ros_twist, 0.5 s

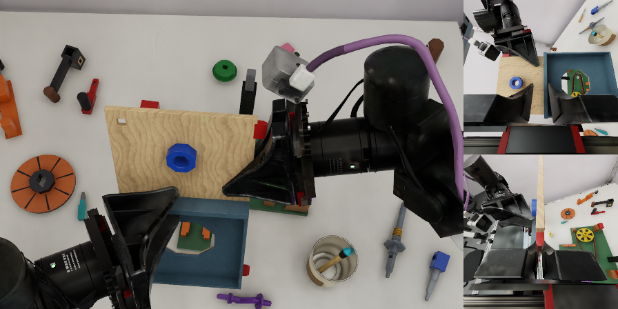R 195 -2 375, -1 97 -24, 94 -7 -34, 6. L 164 66 365, 41 -90 -13, -33 -1 -94, 36. Camera -12 22 863, 44 -4 -90, -1 -100 4

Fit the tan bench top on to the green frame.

right_twist: {linear: {x: 0.000, y: 0.000, z: 0.000}, angular: {x: 0.00, y: 0.00, z: 0.00}}
right_gripper: {position: 0.000}
left_twist: {linear: {x: 0.002, y: -0.003, z: -0.002}, angular: {x: 0.00, y: 0.00, z: 0.00}}
left_gripper: {position: 0.035}
